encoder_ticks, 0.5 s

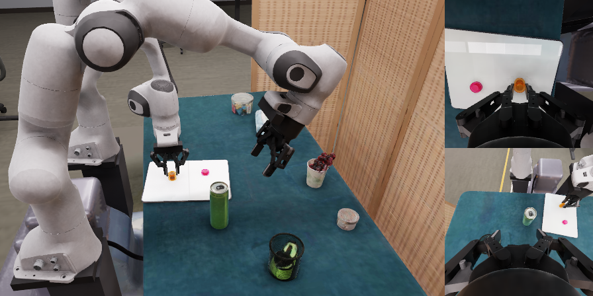R joints 10 21 -6 -95 0 86 131, 518 -215 256, -50 -6 -86, -13 99 1, 85. L joints -12 4 -19 -168 13 172 1, 272 64 40, 1 0 -100, -100 -1 -1, 27. Camera 320 -956 831, 11 82 -57, 99 -13 0
2161,2289,1979,963,2052,3030,3536,85,1914,2099,1831,142,2193,4003,2055,27

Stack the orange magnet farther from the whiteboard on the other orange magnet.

2161,2289,1979,963,2052,3030,3536,85,1893,2120,1851,152,2195,4010,2054,0
